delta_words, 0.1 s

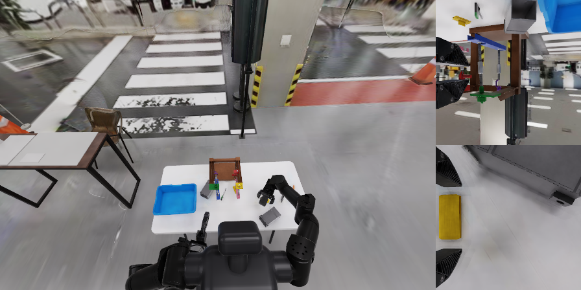R 327 1357 578, 1 100 1, -86 0 52, 82. L -106 1169 407, 22 0 98, -1 -100 0, 18. Camera 1376, -2 76 65, 100 3 0

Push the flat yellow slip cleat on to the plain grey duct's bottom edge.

R right 1 down 8 near 2 tipaway 0 open 1 L right 0 open 1
